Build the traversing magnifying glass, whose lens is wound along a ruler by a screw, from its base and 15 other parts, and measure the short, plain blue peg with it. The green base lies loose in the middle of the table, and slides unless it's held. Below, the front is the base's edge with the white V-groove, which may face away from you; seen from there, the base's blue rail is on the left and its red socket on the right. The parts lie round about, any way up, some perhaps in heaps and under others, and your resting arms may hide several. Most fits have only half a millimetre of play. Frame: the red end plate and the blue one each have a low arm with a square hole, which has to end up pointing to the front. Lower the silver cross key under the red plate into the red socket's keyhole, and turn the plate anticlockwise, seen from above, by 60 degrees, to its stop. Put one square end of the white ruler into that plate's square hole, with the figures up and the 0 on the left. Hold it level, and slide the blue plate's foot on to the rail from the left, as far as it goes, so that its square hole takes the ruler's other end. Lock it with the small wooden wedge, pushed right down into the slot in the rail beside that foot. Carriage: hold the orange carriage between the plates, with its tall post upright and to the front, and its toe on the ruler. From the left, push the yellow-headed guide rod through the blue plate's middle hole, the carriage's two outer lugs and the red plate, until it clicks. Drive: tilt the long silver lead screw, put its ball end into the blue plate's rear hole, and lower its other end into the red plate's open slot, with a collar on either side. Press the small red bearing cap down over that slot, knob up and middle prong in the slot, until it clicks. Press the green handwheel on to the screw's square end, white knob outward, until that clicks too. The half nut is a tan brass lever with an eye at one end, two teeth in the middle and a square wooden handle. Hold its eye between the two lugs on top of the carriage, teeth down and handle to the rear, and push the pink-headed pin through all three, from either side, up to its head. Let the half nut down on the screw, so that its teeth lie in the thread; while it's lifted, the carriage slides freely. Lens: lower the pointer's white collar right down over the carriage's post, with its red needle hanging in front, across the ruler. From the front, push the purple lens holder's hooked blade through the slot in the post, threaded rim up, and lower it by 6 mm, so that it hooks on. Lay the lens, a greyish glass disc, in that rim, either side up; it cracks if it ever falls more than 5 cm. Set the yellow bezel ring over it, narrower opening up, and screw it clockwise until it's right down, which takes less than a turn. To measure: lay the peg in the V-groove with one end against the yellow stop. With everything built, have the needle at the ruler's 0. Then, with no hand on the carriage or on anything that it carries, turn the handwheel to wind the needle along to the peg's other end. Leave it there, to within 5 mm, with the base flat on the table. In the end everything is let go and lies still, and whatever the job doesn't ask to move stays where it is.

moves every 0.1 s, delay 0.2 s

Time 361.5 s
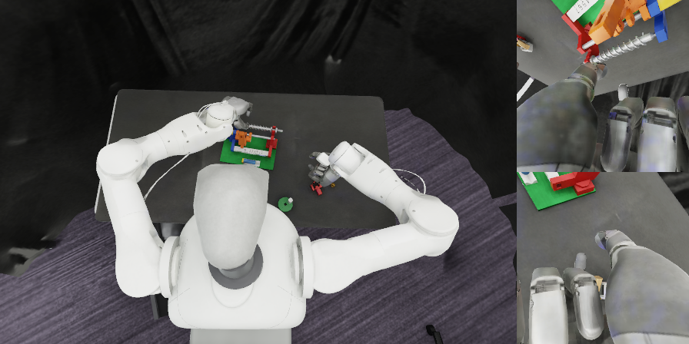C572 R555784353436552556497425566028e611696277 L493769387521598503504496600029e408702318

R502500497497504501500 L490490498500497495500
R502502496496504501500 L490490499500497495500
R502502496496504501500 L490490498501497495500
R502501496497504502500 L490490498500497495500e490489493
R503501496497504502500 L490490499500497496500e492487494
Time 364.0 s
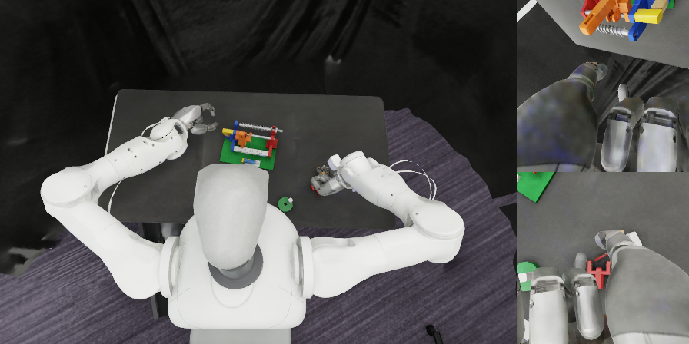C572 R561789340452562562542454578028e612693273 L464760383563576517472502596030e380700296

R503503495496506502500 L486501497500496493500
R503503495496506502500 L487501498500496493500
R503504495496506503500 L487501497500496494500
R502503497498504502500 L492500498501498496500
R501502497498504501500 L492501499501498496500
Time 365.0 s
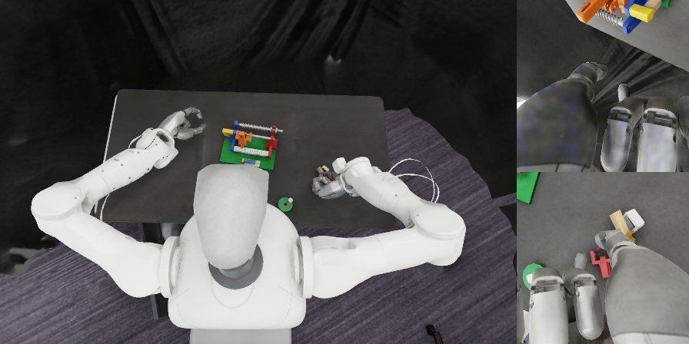C572 R563792336459565564559465573028e612692272 L452761381574562525461509592030e374704287

R501502497498503501500 L493500499501498497500
R501502498499503501500 L494500499500498497500
R501502498498503501500e499495503 L494500499500498497500
R501502497498503501500e498494505 L494500499500498497500
R501500499 L495500499500498497500
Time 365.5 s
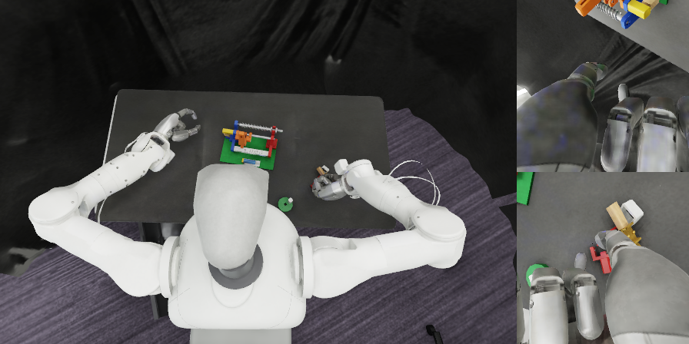C572 R564793334461567564564470571028e613693271 L448761381577557529458511590030e372705284

R500500498499502501500 L496500499
R500501498498502501500 L496500499500499498500
R501501498498502501500 L496501499500499497500
R501501499 L496501500
R501501499499502501500e498493506 L496500500501499498500
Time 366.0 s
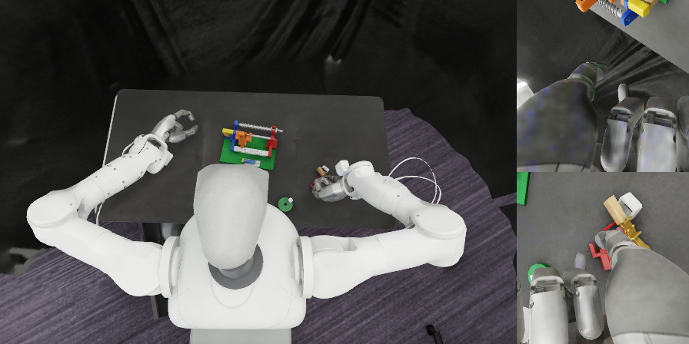C572 R564794333463568563567473569028e612691272 L445762380579554531456513589030e371705282

R500501499e497492507 L497499499
R500500499 L497500499500499499500
R500501499499502501500 L497500500500499498500
R501501498 L497500500
L497500500500499499500
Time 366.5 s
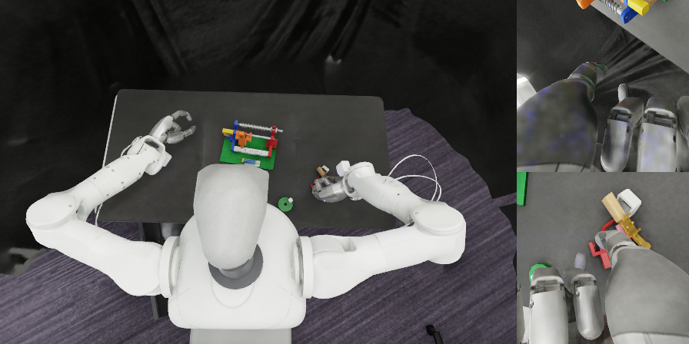C572 R565794333463568563570475567028e612689273 L443762380580551532455514588030e371706281

R500501499499501500500e497493508 L497500499500498498500
R500501499499502501500e496491509 L497500499
R501500499 L497500500500499498500
R501501499499501500500 L498500500
hold
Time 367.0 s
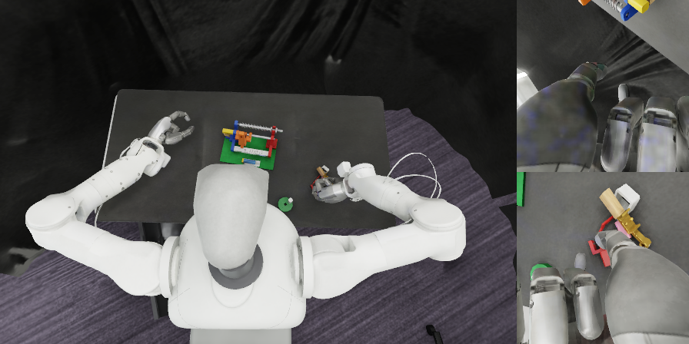C572 R565795332464569563572476566028e611688275 L442762380580549534454516587030e370706280

hold
hold
hold
R501501498498503501500 L494500499500498497500
R502503496497506502500 L488501498501496494500
R502503495497506503500 L486502497501496494500
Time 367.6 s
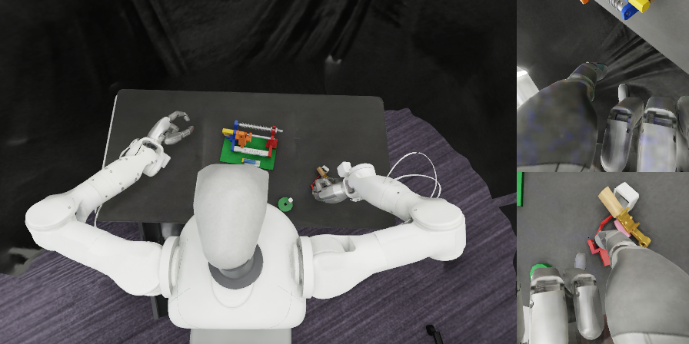C572 R565795332465569563573477565028e611688275 L441762380581547535453517587030e370706279

R502503495496506503500 L486502497500496494500
R503503495496506502500e499498501 L486501497500496493500
R502502496498503501500 L492501499500498496500
R501502498498504502500 L491501499500497497500
R502503496497505502500 L489501498500496495500
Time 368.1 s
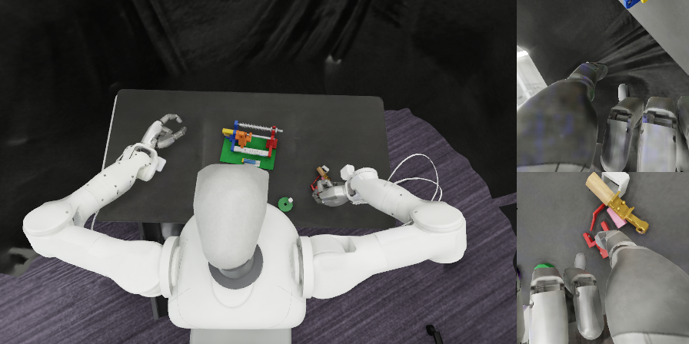C572 R566797329469572562580485558028e611689273 L434762379583538540450522583030e369707275

R502503496497505502500 L488501497500497494500
R501502496497505502500 L489501498501497495500
R502502496497505502500 L490501498501497496500
R502502497498504502500 L491501498500497496500
R501502498499503501500 L493501499500498497500
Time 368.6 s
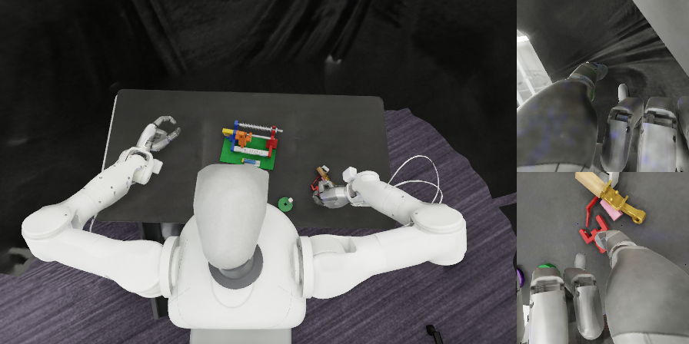C572 R567798327471574561585490551028e612689272 L429763378584530545447526581030e368708273

R500502498498503501500 L494501499500498497500
R501501498498503501500 L494500499500498497500
R501501497499502501500 L494500499500498497500
R501501498499502501500 L495501499
R501501498498502501500e499498503 L495501499500499498500
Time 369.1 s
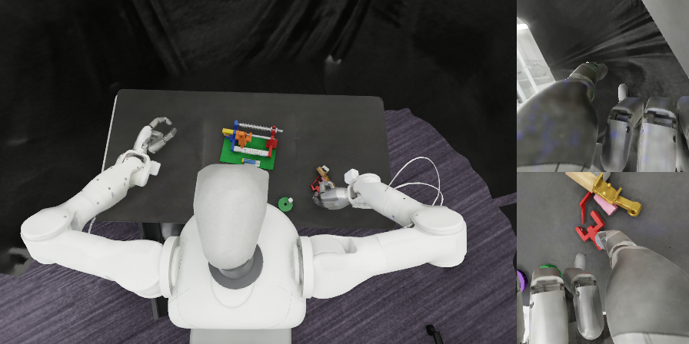C572 R568799325473575561588494547028e612690271 L425763377584525549445530578030e368708272

R501501498498502501500 L495500499500499497500
R501501499499502501500 L496500499
R500501499 L497501499500499499500
R500501499499502501500 L497501499500498498500
R500501499 L497500500
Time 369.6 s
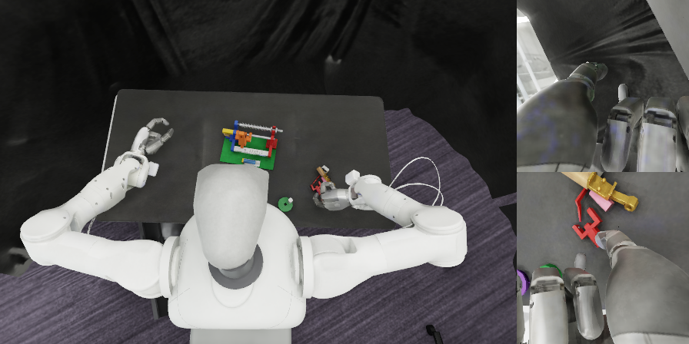C572 R568799324474576560590496544028e612690271 L422763377584522550445532577030e367708271

R501501499499502500500 L497500500501499499500
R501501499 L497500499501499498500
R500501499499501501500 L497500499
R500501499499502501500 L497500500500499499500
R500501498 L496500500500499498500
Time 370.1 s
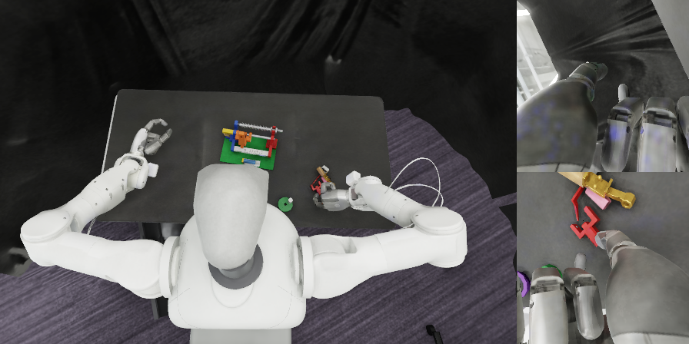C572 R568800324475577559591498541028e612690271 L421764377583519552444533576030e367709270

R501500499500501501500 L496501499
R501500499499502501500 L497501499500499499500
L498500500
hold
hold
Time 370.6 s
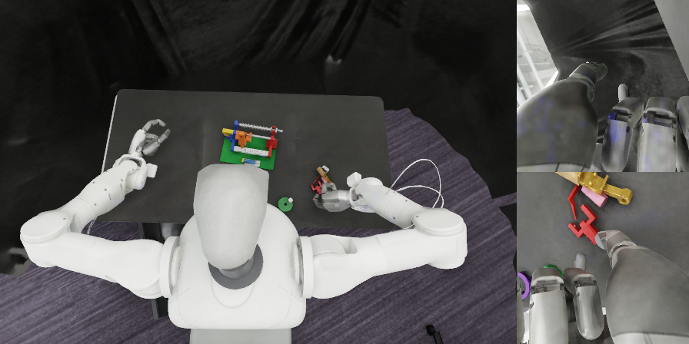C572 R569800323476577559592500539028e612690270 L419764376583517554444535575030e367709270

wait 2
R499504501
R499507503
R499507503
R499506502
R499505502
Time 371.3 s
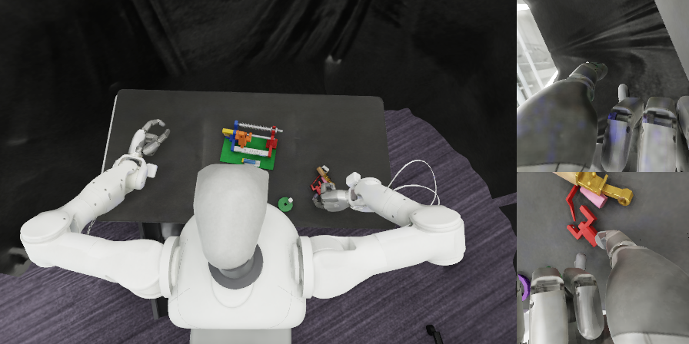C572 R568802324476577559592500538028e612691273 L419764376583517554444535575030e367709270

R499503502
R500503501e501506497
R500504502e502507497
R500504501
R499503501
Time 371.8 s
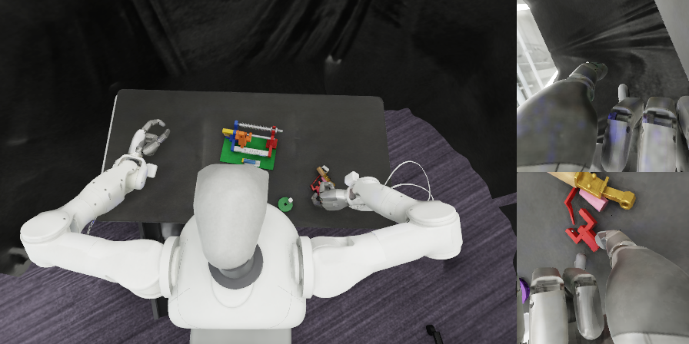C572 R568804325476577559592500538028e611692276 L419764376583517554444535575030e367709270

R499503502
R500503502
R500503501e501505498
R499503501e502506496
R500503501
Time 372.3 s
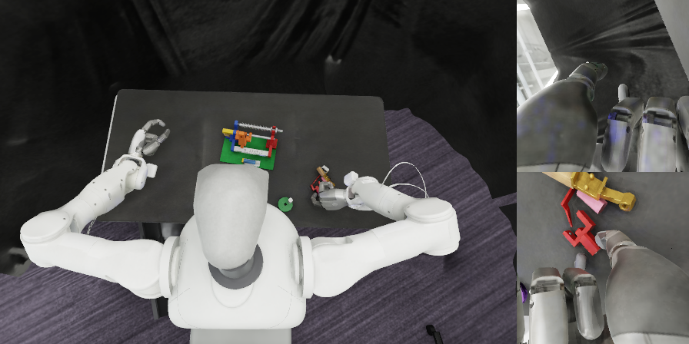C572 R568806326476577559592500538028e611693278 L419764376583517554444535575030e367709270

R500503501
R499503501
R499503501
Re501504497
R500501501e502505495
